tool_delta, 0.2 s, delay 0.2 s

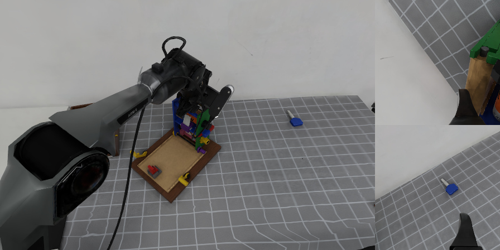R 362 282 265, 18 56 81, 88 29 -39, 40. L 14 417 455, 11 85 51, -58 47 -66, 32. Camera 597, -2 75 66, 100 3 0

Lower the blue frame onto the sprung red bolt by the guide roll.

R500500500500500500501 L497493509503499500501
